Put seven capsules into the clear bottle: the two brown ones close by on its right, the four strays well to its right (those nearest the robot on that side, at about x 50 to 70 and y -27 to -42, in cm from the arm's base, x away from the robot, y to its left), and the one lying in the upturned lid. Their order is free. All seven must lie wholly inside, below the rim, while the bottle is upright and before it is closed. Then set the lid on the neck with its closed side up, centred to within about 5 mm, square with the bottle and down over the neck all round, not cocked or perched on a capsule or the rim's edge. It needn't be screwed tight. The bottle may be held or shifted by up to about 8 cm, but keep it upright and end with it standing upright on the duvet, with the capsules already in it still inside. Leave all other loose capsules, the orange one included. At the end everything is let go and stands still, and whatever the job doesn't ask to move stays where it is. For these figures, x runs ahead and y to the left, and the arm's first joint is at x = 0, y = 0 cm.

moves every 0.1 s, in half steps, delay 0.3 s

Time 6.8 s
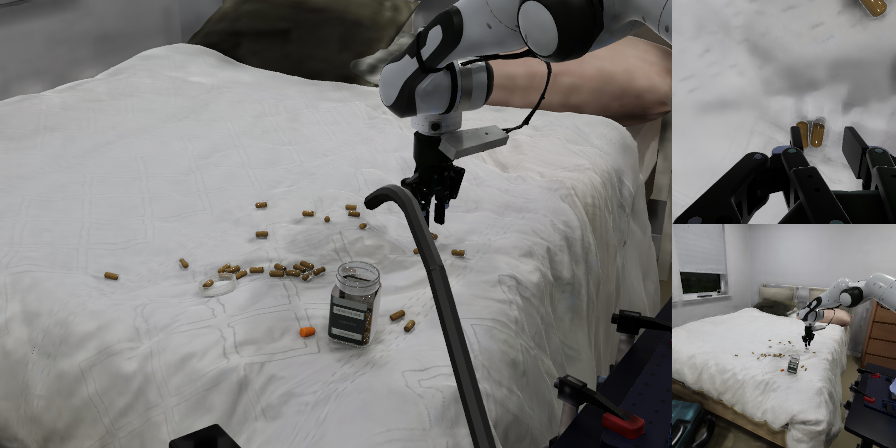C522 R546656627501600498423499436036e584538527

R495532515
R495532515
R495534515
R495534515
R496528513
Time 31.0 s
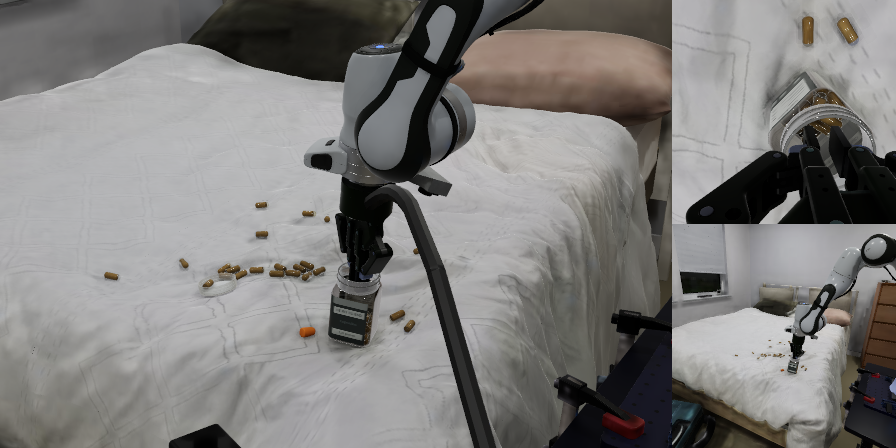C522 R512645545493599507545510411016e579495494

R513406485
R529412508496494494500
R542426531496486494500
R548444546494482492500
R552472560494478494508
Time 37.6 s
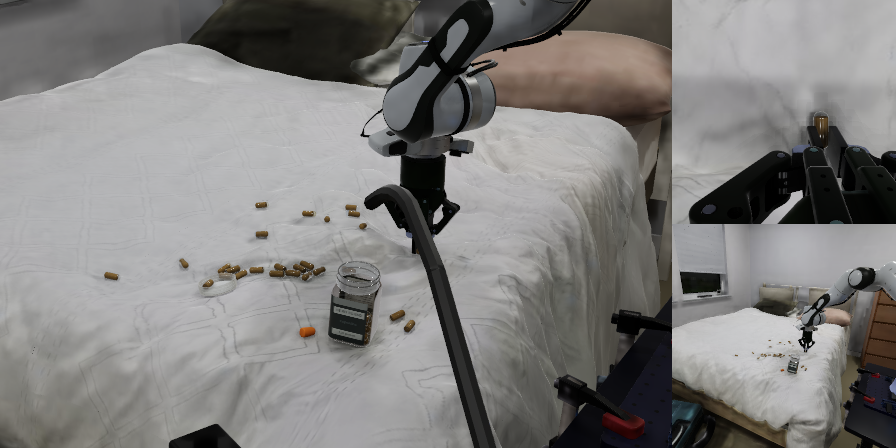C522 R539658604500600497590499457011e591521526

R492468497506500502491
R487426483506502502491
R479400451505502504491
R476380420506502502491
R480390396506504502491
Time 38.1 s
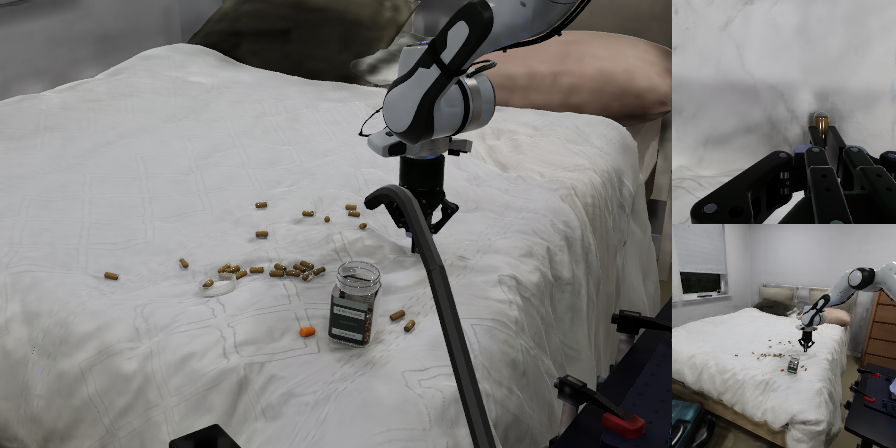C522 R538657605500600499591500458010e591520525

R484410383504506499491
R490430379504506499491
R503452404503506499491
R503456408504506499491
R503454410504506499491
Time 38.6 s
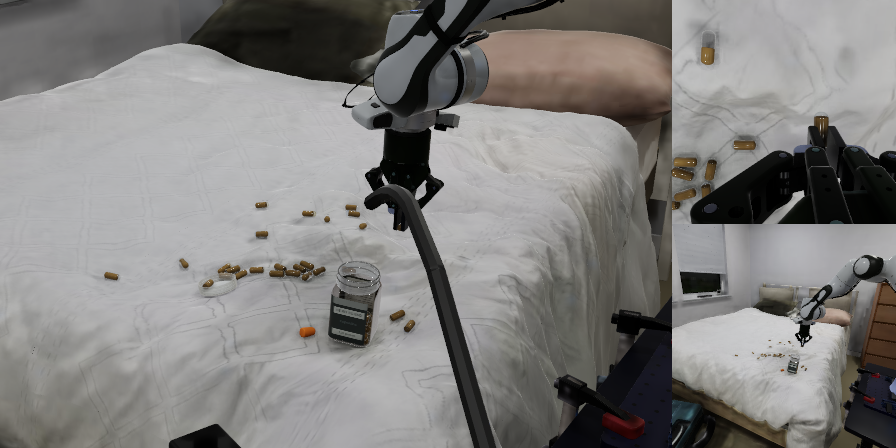C522 R529643595496600501591504460010e591509519

R496450404504508499491
R500454418504506499491
R499452415504506499491
R498450413504506499491
R496450406506506500491
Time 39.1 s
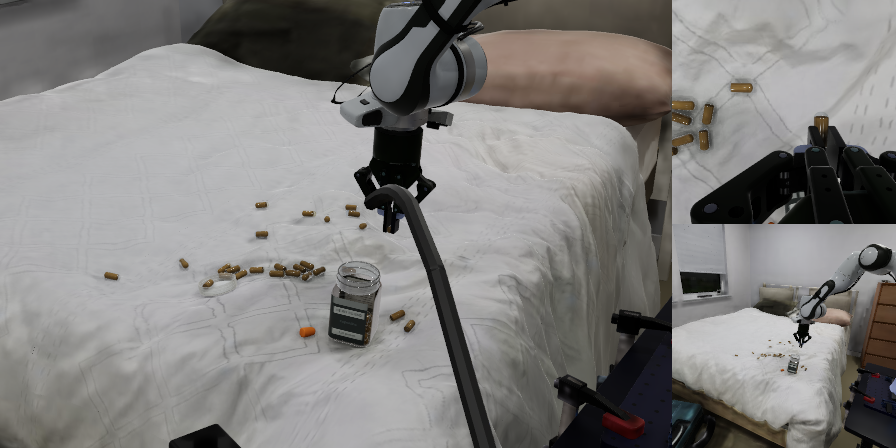C522 R524638581495600502591505460010e591500511

R501456422504506499491
R501462416506506500491
R500466413506508500491
R497470408506508500491
R501474422504506499491
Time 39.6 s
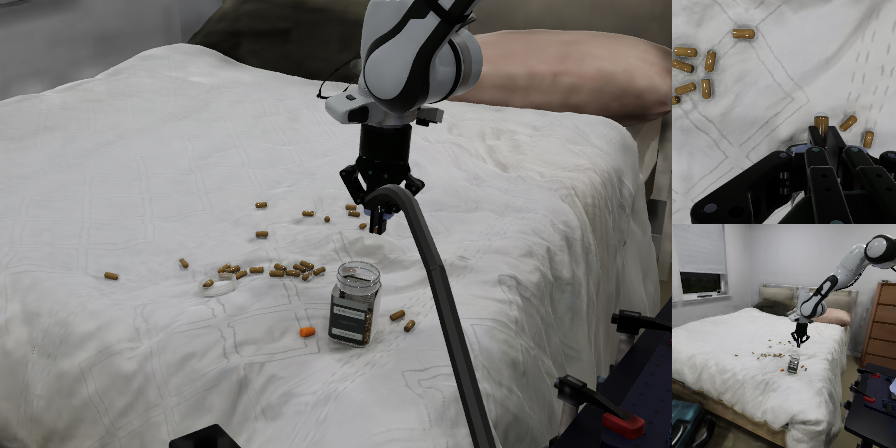C522 R519632568494600503591507460010e590494504

R503478429504506499491
R507482441504506501491
R510484446506508502491
R510486451504508499491
R513486456504506499491
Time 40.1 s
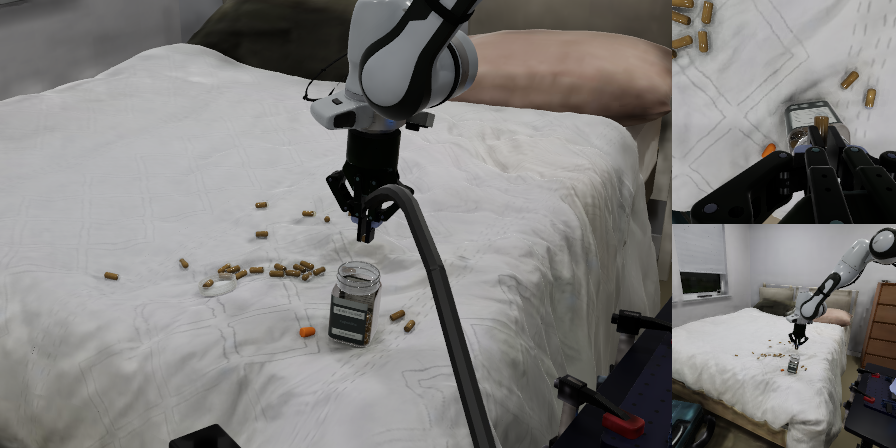C522 R514631555494600504591508460010e590490498

R513484462504506499491
R515484469504506499491
R516484472504506499491
R515484473504506501491
R514484471504506501491
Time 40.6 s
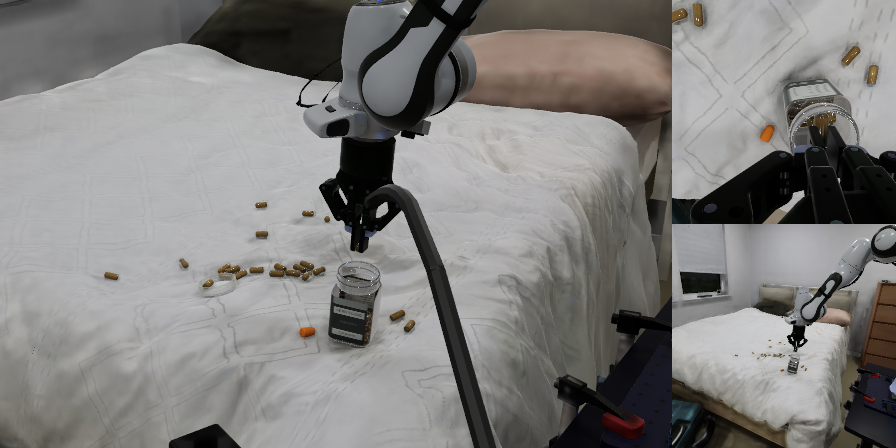C522 R512631548493600505591508459010e589489496

R516484476504506501491
R517482480504506499491
R520482485504506499491
R521482488504506499491
R521482488504506499491
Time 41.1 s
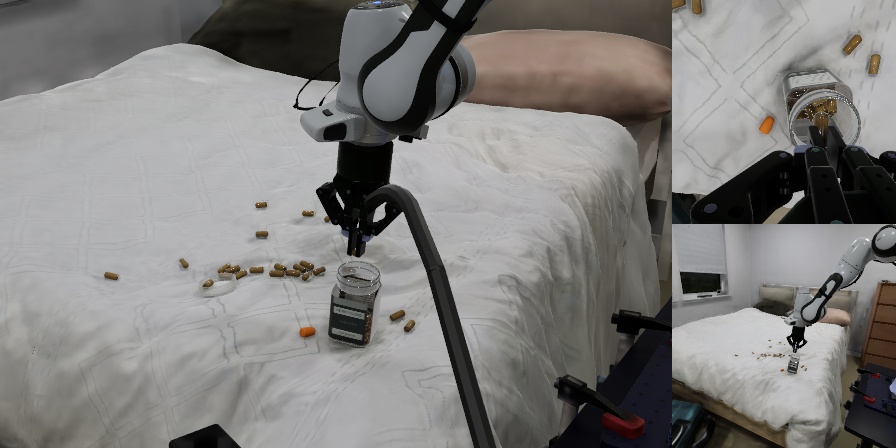C522 R511632546493600505591509459010e589489495

R523482489504506499491
R520484490503506499491
R517488493
R509492497
R504498499
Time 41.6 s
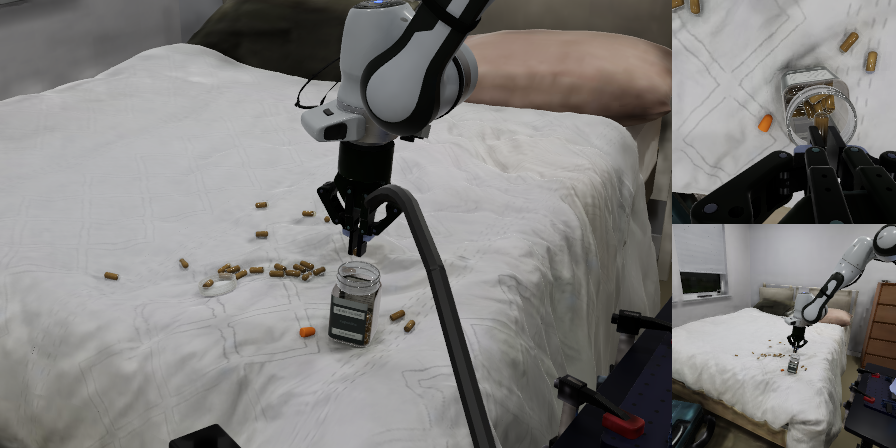C522 R511631544493600506590509458009e589488494

hold
R497506503
R497506503
R495506503
R495506503
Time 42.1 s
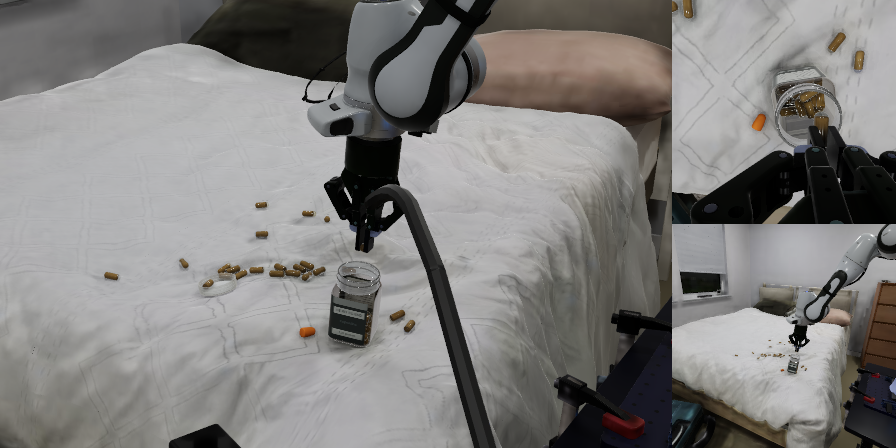C522 R514629543493600507590509457009e591486492

R495506503
R495506503
R495506503
R495504503
R494504504
R494502504
R494500504
R497500503
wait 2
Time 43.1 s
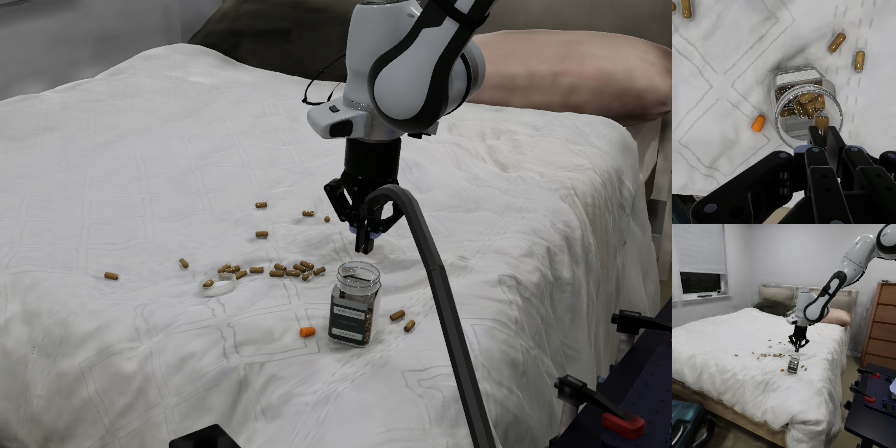C522 R513629544493600507590509457009e590486492

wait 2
R497520501
R494542504502500501491
R494560506
R493572508
R491576508
R489574509
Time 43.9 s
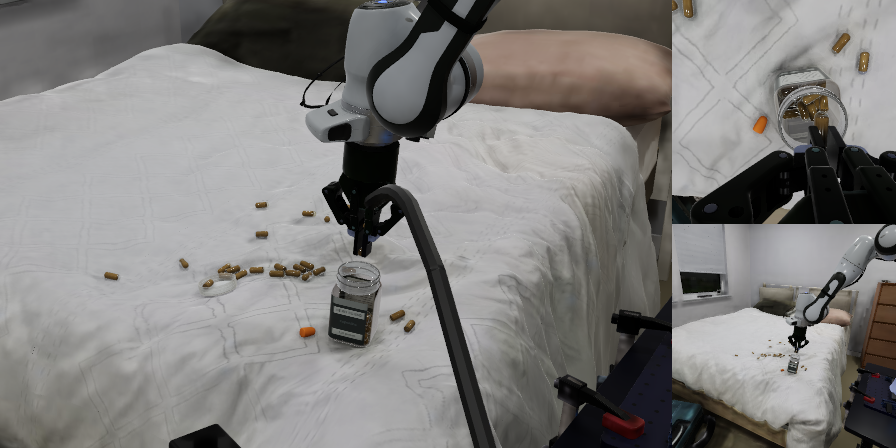C522 R513632544493600507590509457009e589488493

R489550507502502501514
R491528508502502501507
R492510506502504501507
R494498504
R497494503
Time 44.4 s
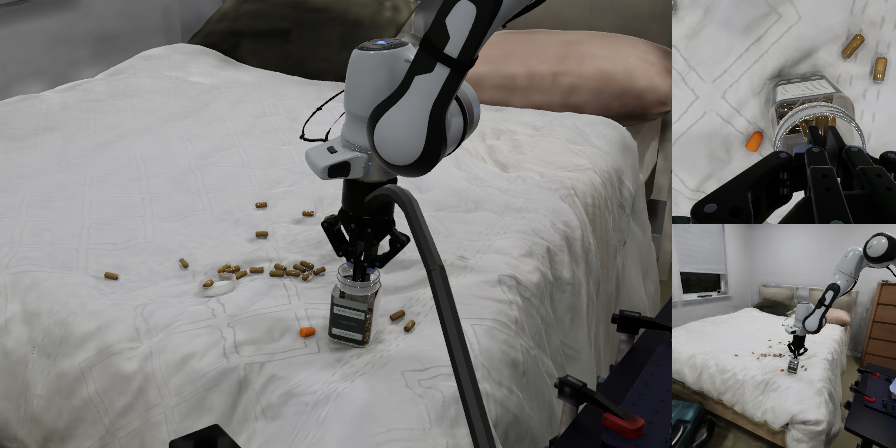C522 R512644545493600507590509458014e583495498

R499496502
hold
hold
hold
hold
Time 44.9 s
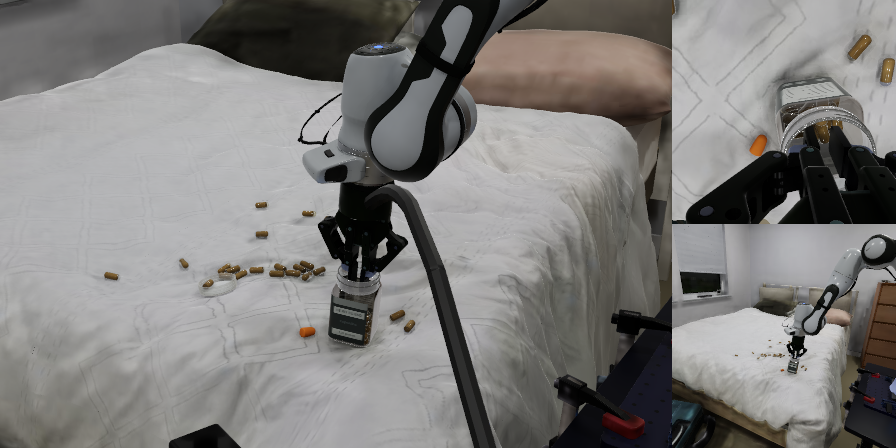C522 R511645545493599508590510457016e582496499

hold
R503472497
R504446493
R507422492
R513406485
R544412489483498501508
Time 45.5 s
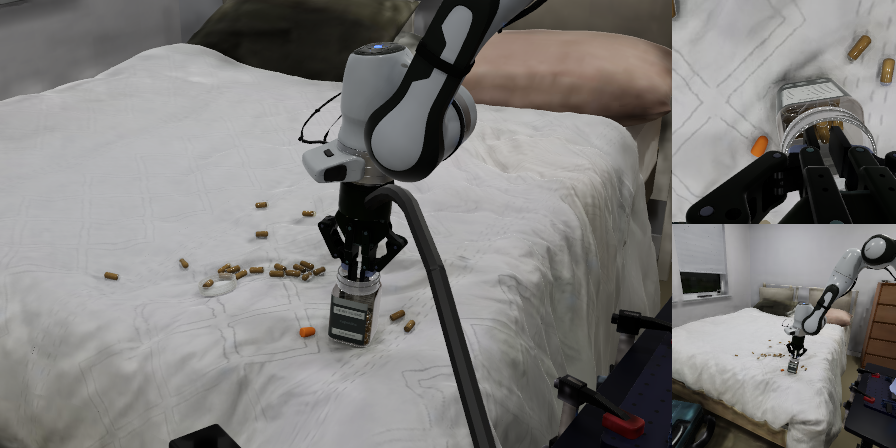C522 R511644546493599508589510457016e583495498

R571426494470498502508
R580446501465496505506
R592476516462494506500
R589500517460494508500
R575512510461494508500
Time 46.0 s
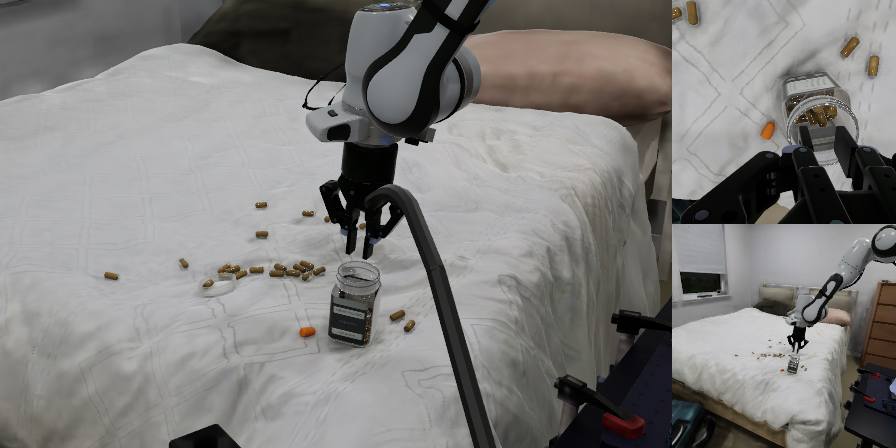C522 R513631547491600503589510455024e590489496

R564528511460492512500
R551542513459492514500
R532542511464492513500
R511562499470494513500
R492570485475494513500
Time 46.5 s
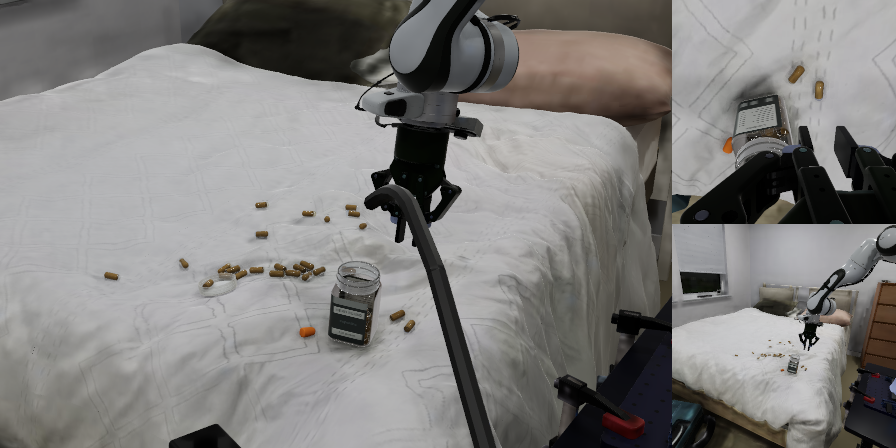C522 R531631554489598483588502453024e600488503

R479566474479494512500
R472560470484494509500
R468548475488496511500
R469540479492496510500
R470532484494496511500
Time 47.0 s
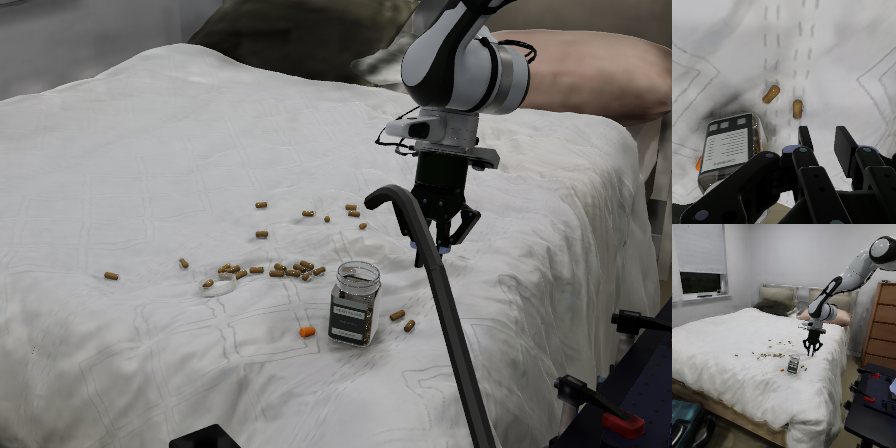C522 R537643554487595470589498454024e601495513

R473528485497496509500
R475522487497496509500
R477520488497496509500
R477520488497496509500
R477520488497496509500
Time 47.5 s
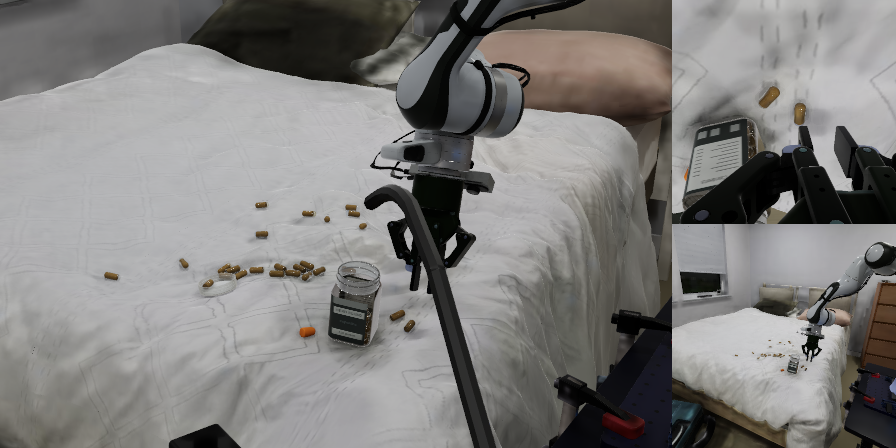C522 R536650551486594468589497454024e599500516

R479518489497498509500
R478512490497498509500
R479508493495498509500
R481502494496496507500
R481500494496496507500
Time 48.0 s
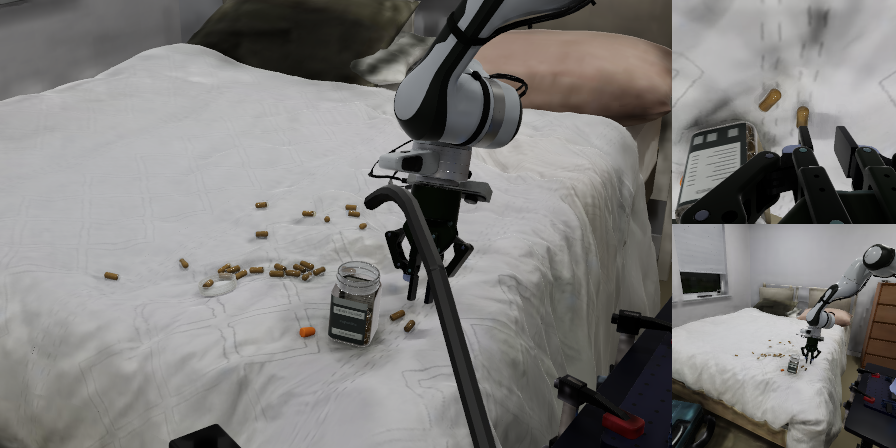C522 R535653550486594468589498454024e598501517

R481500494496496507500
R484500492496496507500
R487502494496498507500
R491502495496498505500
R497500497
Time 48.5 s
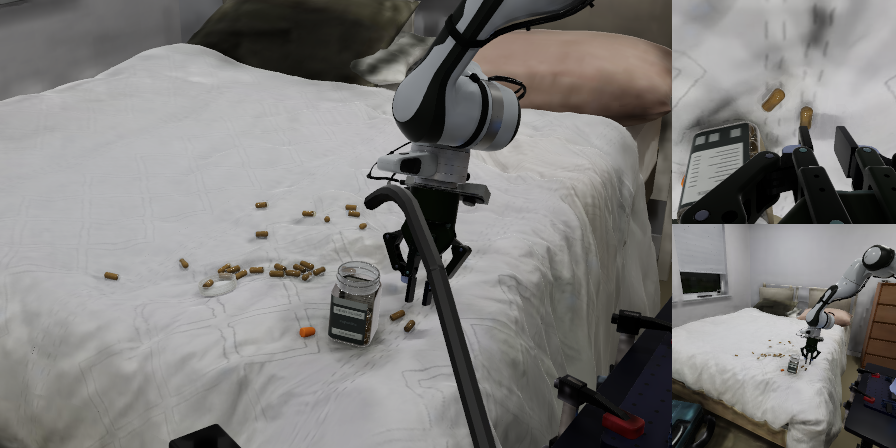C522 R534654550485594468589498455024e598502518

hold
hold
R503496499
R503498499
hold
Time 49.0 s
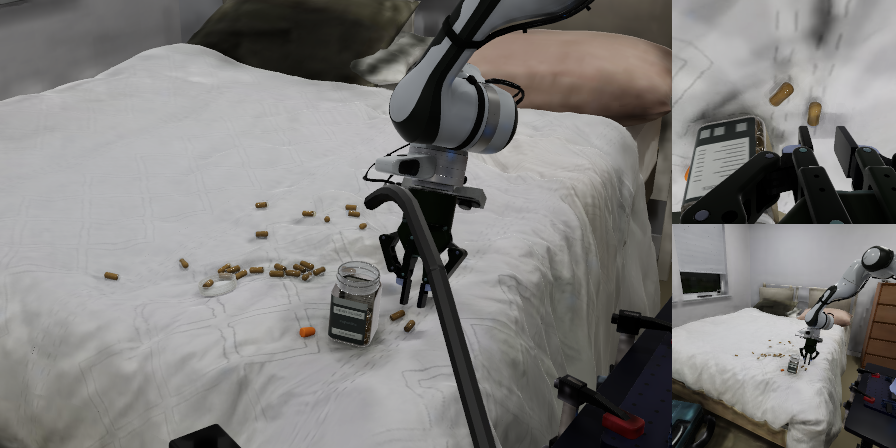C522 R532654549483593467590500456024e598503518

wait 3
R497510497513502494500
R494522494525504487500
R494530494525504487500
R497534489521504488500
R503532491513504492500
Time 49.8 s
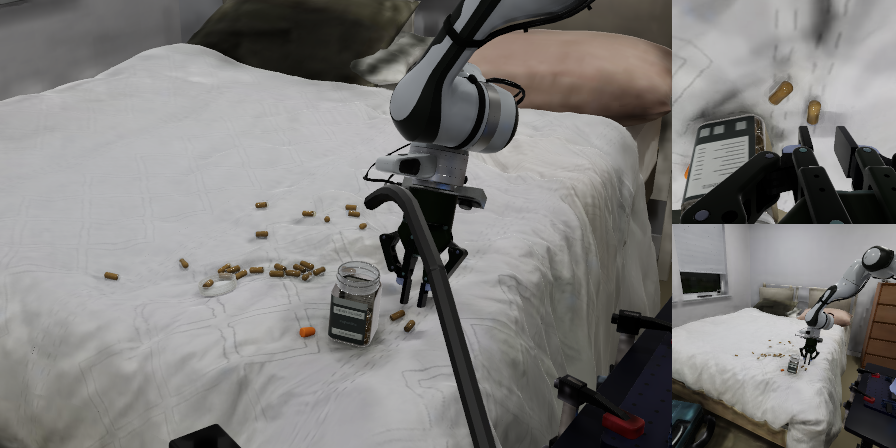C522 R532654549483593467590500456024e598503518

R510532501511504493500
R513534506508504494500
R511536506508504494500
R507538504508504494500
R503538503510502495500
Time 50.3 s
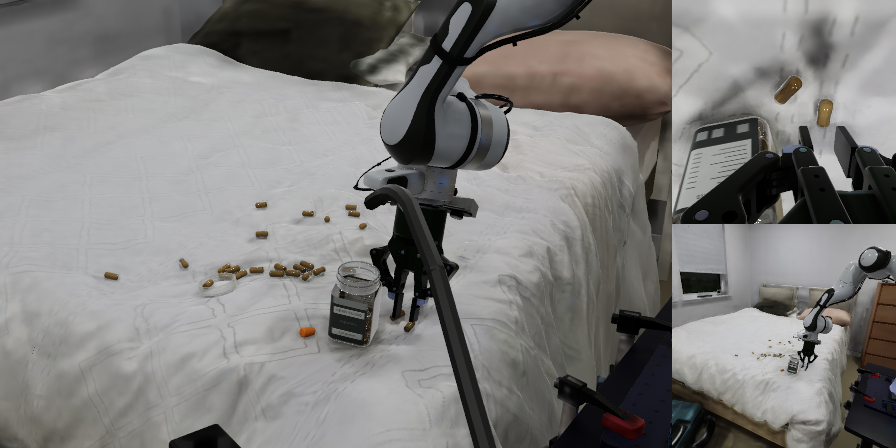C522 R529659546486595473590500455024e593504517

R502526507510502495500
R501516511509502497500
R503512511508504496500
R503508511508504496500
R503510511508504496476
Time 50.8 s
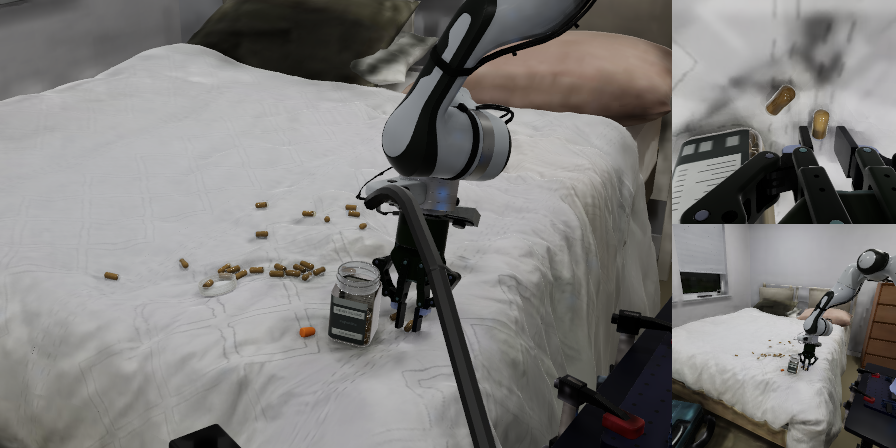C522 R530662545487595473589500455024e592506518

R503510511508504496476
R503510511508504496479
R503508511508504496489
R503506511508504496491
R503504509508502496491
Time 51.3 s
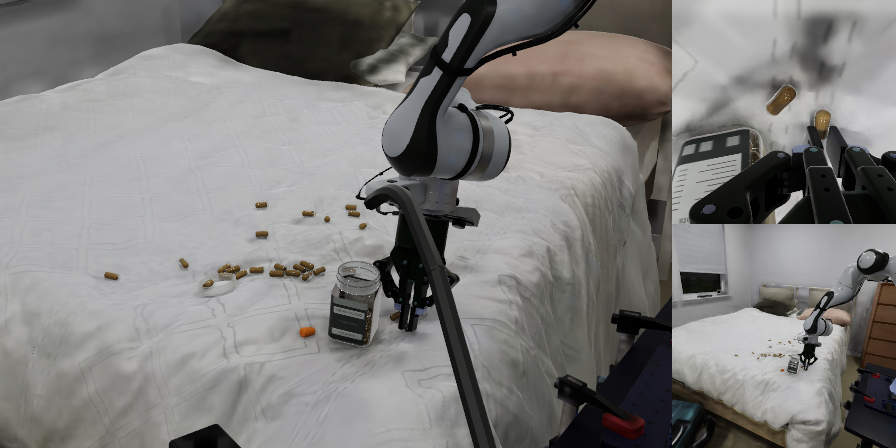C522 R530662545487595473589500455011e592506518

R508464515510506495491
R513424523515512494491
R519386532519516494491
R526356530522518492491
R527348520522518492491
